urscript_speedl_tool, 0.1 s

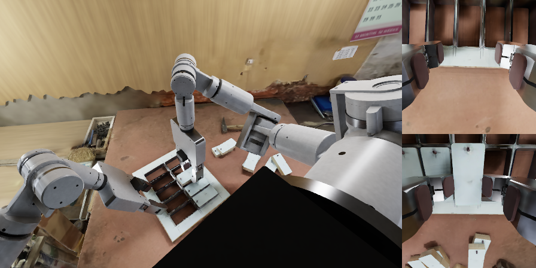R -45 729 445, 0 100 0, -58 0 82, 51. L -183 734 336, 33 91 26, 61 0 -79, 102. Base. Head -41 47. Camera 774, 0 73 68, 100 0 0

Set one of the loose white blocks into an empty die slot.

speedl(in_tool([0.001, -0.013, 0.009, 0.03, 0.00, -0.02]), a=5) # right
rq_move(130) # right
speedl(in_tool([0.006, -0.012, -0.009, 0.00, 0.00, 0.00]), a=5) # left
rq_move(0) # left
set_base([0.000, 0.000, 0.00])
set_head([0.00, 0.00])
